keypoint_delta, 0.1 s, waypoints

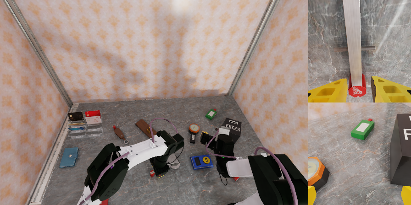R 322 727 443, 16 43 89, 97 11 -22, 93. L 6 763 277, -15 99 -8, 40 -1 -92, 26. Camera 800, -1 72 69, 100 1 0

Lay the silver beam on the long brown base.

R500500500 L500508501506503512509502503
